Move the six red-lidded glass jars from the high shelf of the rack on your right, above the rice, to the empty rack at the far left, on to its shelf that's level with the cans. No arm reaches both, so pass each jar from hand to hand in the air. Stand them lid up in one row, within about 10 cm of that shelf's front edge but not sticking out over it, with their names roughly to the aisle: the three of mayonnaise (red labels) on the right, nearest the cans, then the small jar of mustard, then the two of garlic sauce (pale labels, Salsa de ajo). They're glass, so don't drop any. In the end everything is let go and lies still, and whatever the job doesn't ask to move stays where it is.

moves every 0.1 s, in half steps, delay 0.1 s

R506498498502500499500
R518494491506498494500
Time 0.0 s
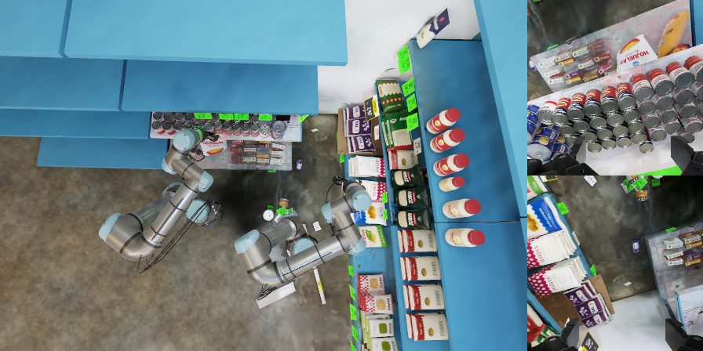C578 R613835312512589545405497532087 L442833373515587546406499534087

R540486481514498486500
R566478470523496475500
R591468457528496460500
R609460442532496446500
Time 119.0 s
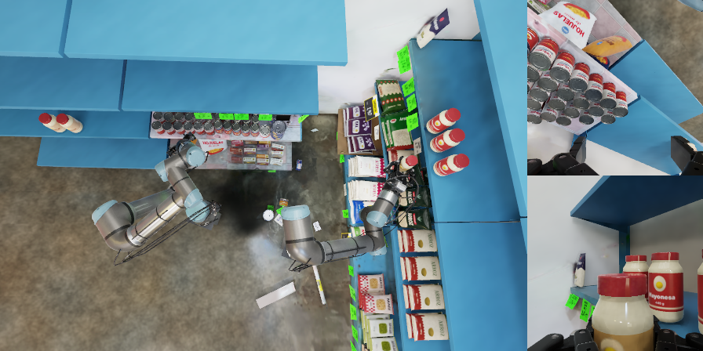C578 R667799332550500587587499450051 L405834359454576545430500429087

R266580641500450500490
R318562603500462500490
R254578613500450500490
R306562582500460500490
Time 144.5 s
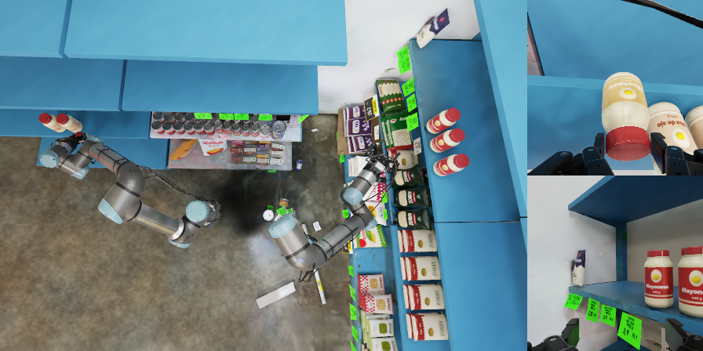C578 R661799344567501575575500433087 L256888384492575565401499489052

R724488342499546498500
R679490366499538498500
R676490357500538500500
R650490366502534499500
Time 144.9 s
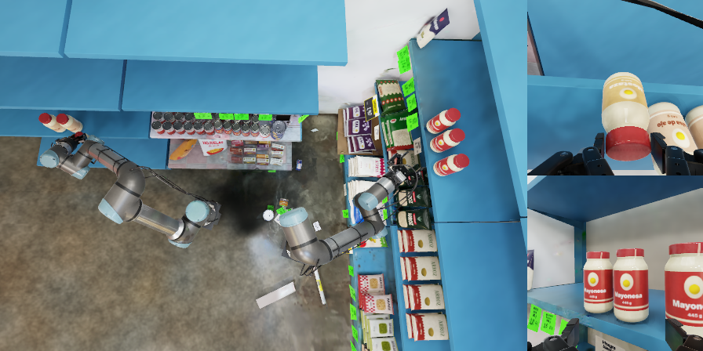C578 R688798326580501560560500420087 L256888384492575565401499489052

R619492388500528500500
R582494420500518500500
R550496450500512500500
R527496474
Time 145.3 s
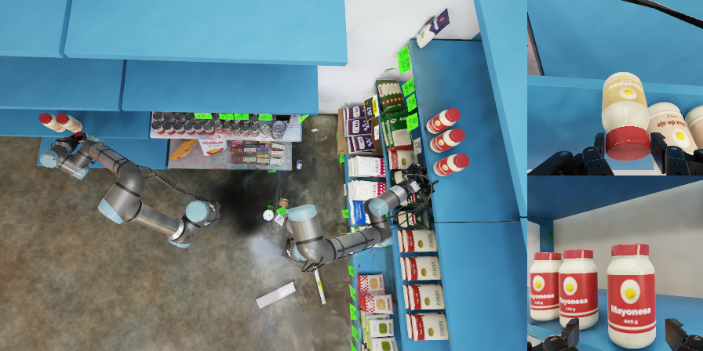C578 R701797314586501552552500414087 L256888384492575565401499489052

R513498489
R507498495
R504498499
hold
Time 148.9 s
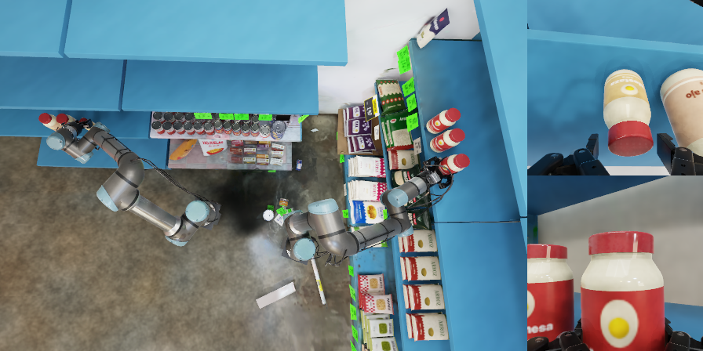C578 R723797323587500550550500413070 L257893408492575565401499489062

hold
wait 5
R497492499
R492482496
R484476491 L502492493
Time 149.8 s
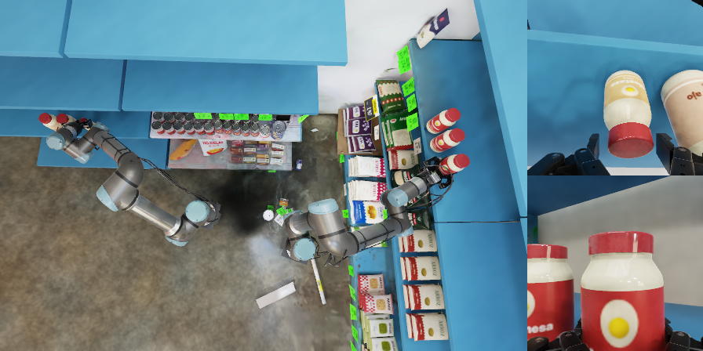C578 R723797323587500550550500413070 L256893408492575565401499489062

R476470487 L502484487
R470464481 L503476480
R465462480 L504470475
R463462479 L505466473
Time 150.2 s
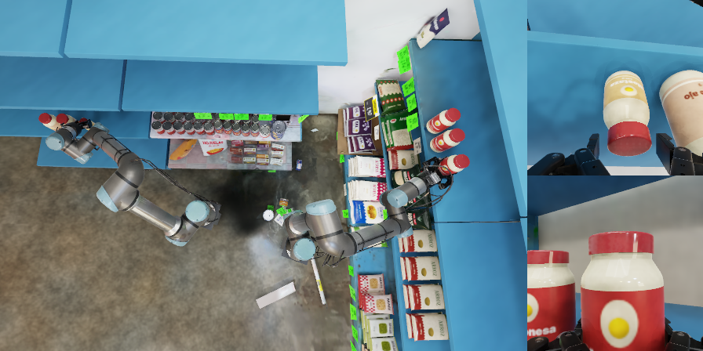C578 R720794322587501550550500413070 L256892407492575565401499489062

R462462477 L504466471
R462464477 L506466468
R462464477 L505468466
R462464477 L504470464
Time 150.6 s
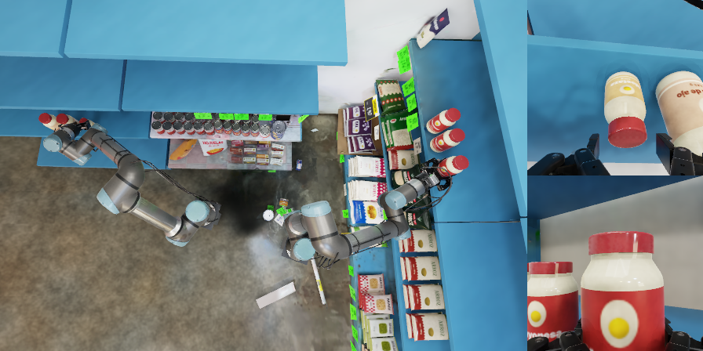C578 R716791319587501550550500413070 L257888403492575565401499489062

R463464479 L502474465
R471470483 L503480471
R471472485 L501482472
R474474486 L501482474
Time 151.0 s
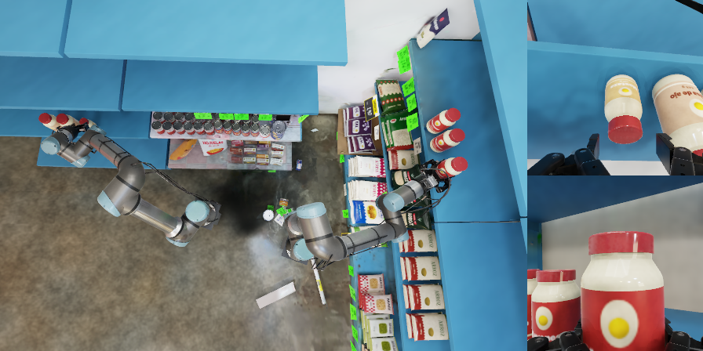C578 R712788317587501550550500413070 L257885399492575565401499489062

R474476486 L502484476
R474476486 L502484476500500500524
R476476487 L502484476500500500524
R476476487 L501486478500500500524
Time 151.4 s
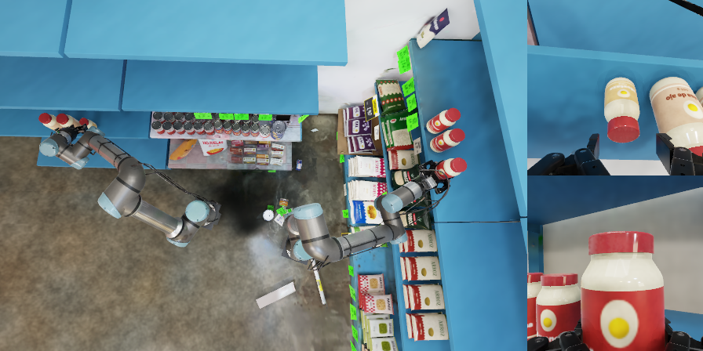C578 R710786316587501550550500413070 L257883397492575565401499489062

R479478488 L502486480500500500524
R481478490 L502488482500500500511
R481480490 L502490482
R484482491 L503490484
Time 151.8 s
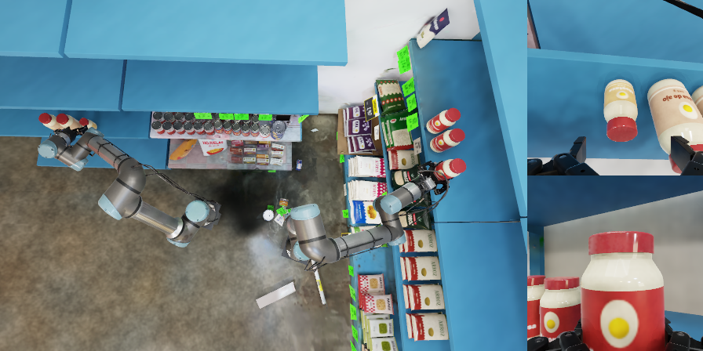C578 R708785315587501550550500413070 L257882394492575565401499489087

R484482491 L502490487
R487484492 L502492487
R487484492 L502492489
R487486494 L501492491
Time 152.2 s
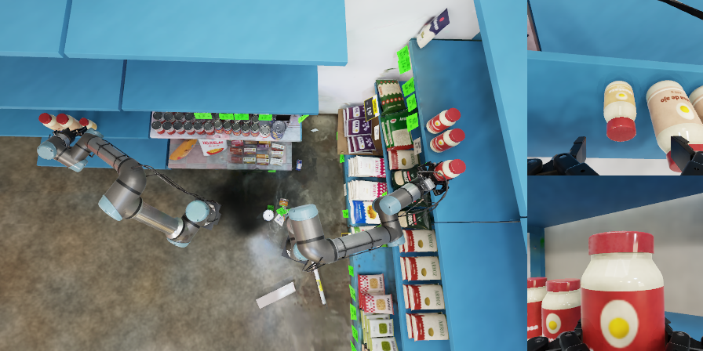C578 R706783314587501550550500413070 L257881393492575565401499489087

R489486493 L502494493
R490486495 L502496495
R490486495 L501498497
R490486495
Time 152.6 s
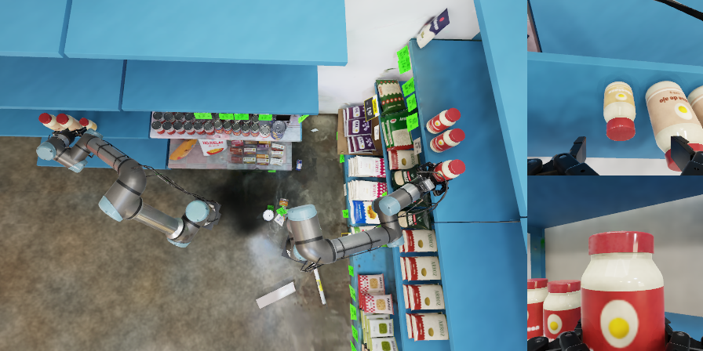C578 R705783313587501550550500413070 L257880392492575565401499489087

R490488495
R490488495
R490488495
R492488494
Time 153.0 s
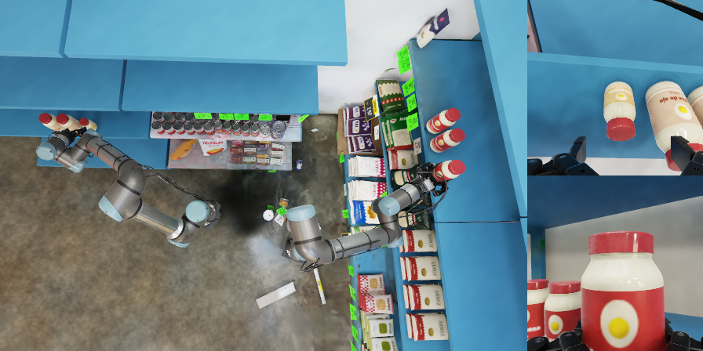C578 R705782313587501550550500413070 L257880392492575565401499489087

R492488494
R492488494
R490488495
R492488496
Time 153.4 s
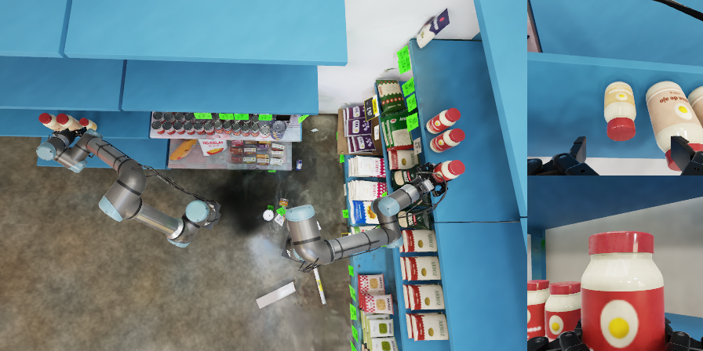C578 R704781312587501550550500413070 L257880392492575565401499489087

R492488496
R495490498
R495490498
R496492499
R496492499
R496492499
R497494499
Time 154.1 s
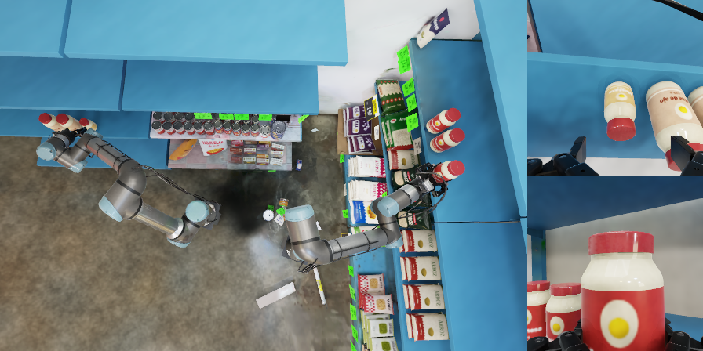C578 R703781312587501550550500413070 L257880392492575565401499489087

R497494499
hold
hold
hold
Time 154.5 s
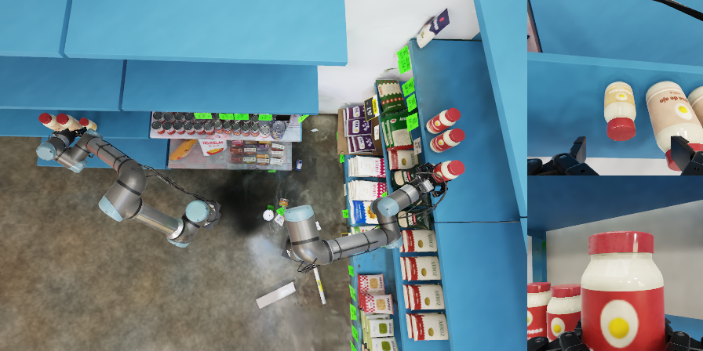C578 R703780312587500550550500413070 L257880392492575565401499489087

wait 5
L509494501
L534478507497496499500
L572456512492488496500
L618430515489480493500
L661410511485472493500
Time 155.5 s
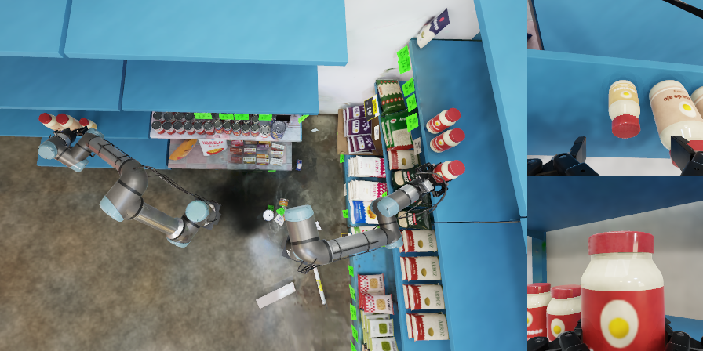C578 R703780312587500550550500413070 L262877393491576564401500486087

L699396499483464493500
L729392480483458493500
L683416477488466496500
L691422458490462497500
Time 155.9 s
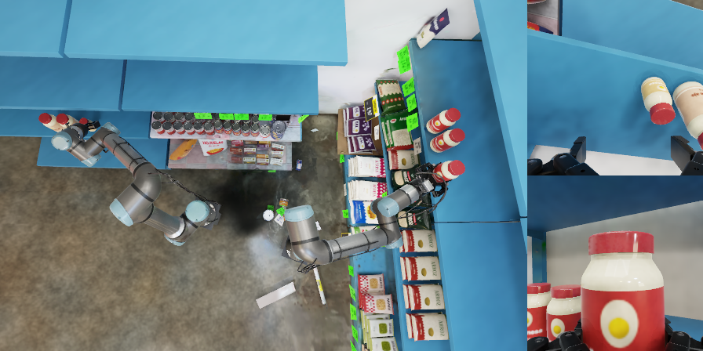C578 R703780312587500550550500413070 L282866393485580558404501474087

L692432438493458498500
L702438418496454499500
L700448399499452503500
L684462390501452504500
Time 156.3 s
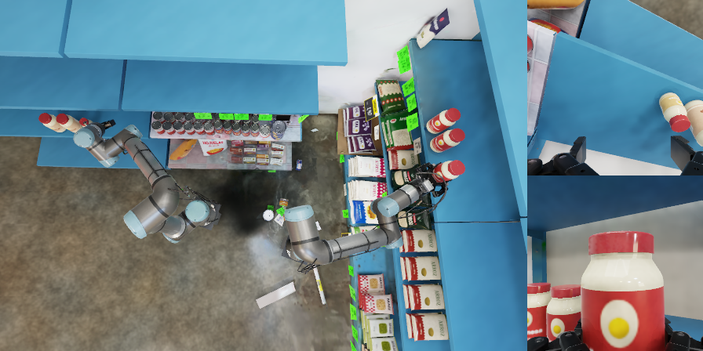C578 R703780312587500550550500413070 L309856386475583551411501455087

L657476391504456505500
L623488403506464504500
L586496425506472504500
L554500449503482503500
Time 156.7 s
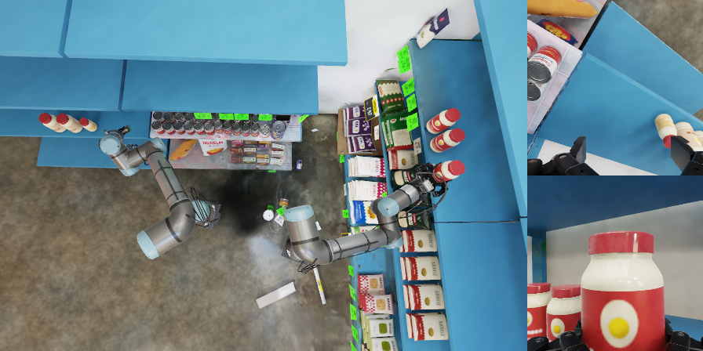C578 R703780312587500550550500413070 L327852374465581547420500440087

L530502470503490501500
L515502484
L507502491
L504502494
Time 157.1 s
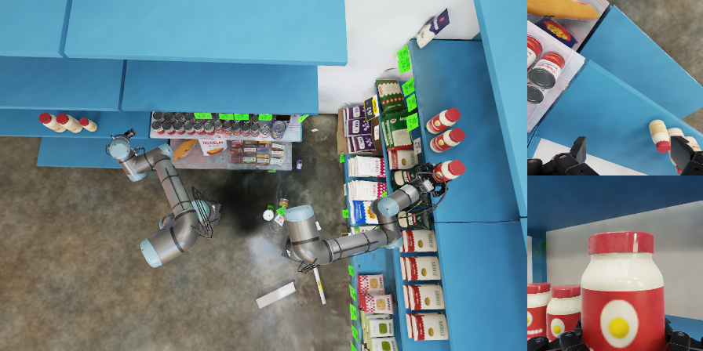C578 R703780312587500550550500413070 L330852370462580546422500437087

L503502497
hold
hold
hold
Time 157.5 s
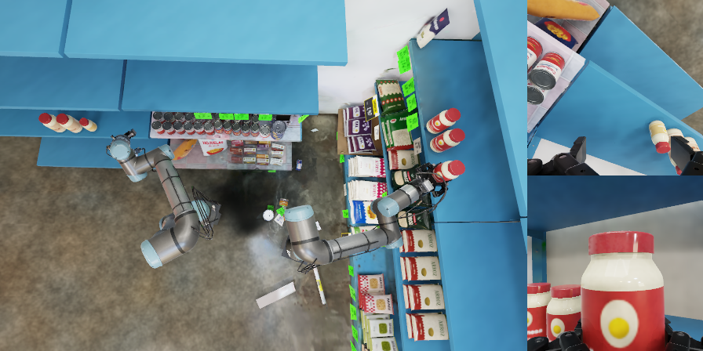C578 R703780312587500550550500413070 L331853370463580546422500437087

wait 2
L503500503
L518500508499498496500
L540500516495498493500
L566498523494496489500
L594496532493494487500
L621494536490492484500
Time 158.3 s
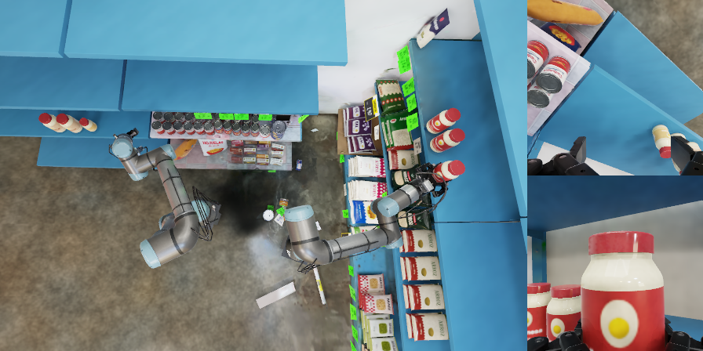C578 R703780312587500550550500413070 L336853372465583544423501436087

L646492533488490485500
L664488526486488486500
L677486515485486486500
L684482505486484490500
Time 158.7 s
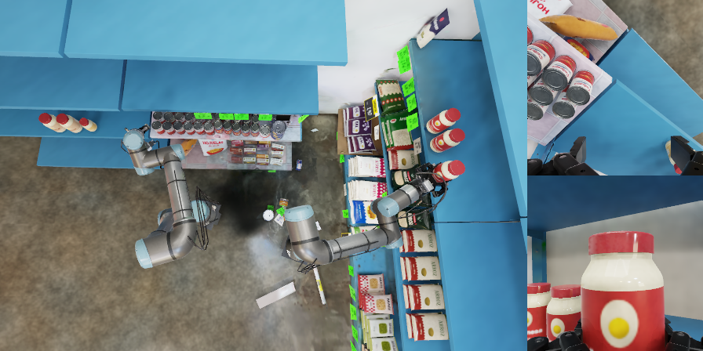C578 R703780312587500550550500413070 L354853376469587538426503433087

L685476489485484495500
L680472476487484500500
L671466462489486504500
L657462451493486509500
